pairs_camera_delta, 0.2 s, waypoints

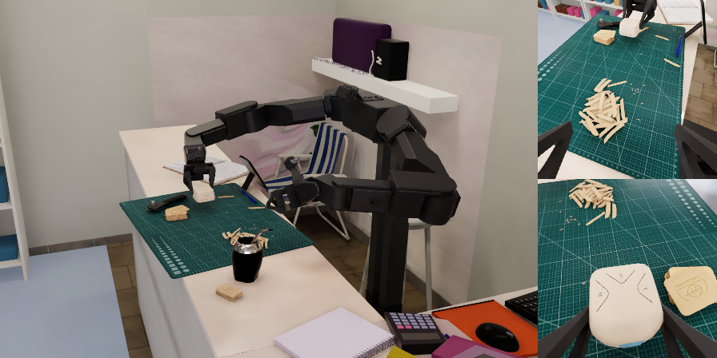R -229 39 1941, 22 84 -50, -96 10 -25, 63. L 38 62 1638, -61 25 75, 71 -24 66, 99. Camera 772, 0 -94 -34

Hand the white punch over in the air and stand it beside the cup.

R: position x=+1 y=-2 z=-1 rotation rx=+0.4 ry=-0.7 rz=+0.3 grip=-10 | L: position x=+0 y=+0 z=+0 rotation rx=+0.0 ry=+0.0 rz=+0.1 grip=+1
